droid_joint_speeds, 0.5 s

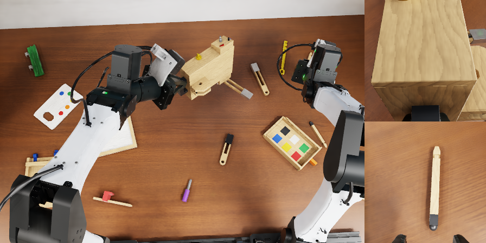R joints -12 116 70 4 8 7, 511 -388 77, 69 -29 -67, -39 -92 0, 28. L joints -17 97 72 -17 35 15, 406 18 205, 40 -74 -54, -80 -57 19, 14. Camera 27 32 896, 37 -2 -93, -5 -100 0

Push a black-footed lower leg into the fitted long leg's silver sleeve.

[0.00, 0.07, 0.03, 0.05, 0.01, 0.01, 0.70, -0.04, 0.01, -0.02, 0.08, -0.01, 0.15, 1.00]
